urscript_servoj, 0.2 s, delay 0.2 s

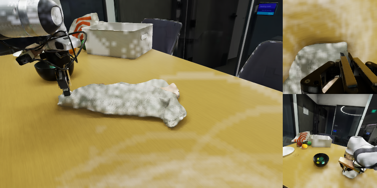R joints 9 21 20 -124 -16 143 76, 496 279 24, 1 1 -100, 60 80 1, 10. Camera 164 -322 338, 70 54 -47, 60 -80 -3
servoj([0.1530, 0.3644, 0.3502, -2.1572, -0.2719, 2.5039, 1.3331])
rq_move(227)

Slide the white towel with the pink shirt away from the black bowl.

servoj([0.0699, 0.2153, 0.3657, -2.3335, -0.2017, 2.5369, 1.1918])
rq_move(255)
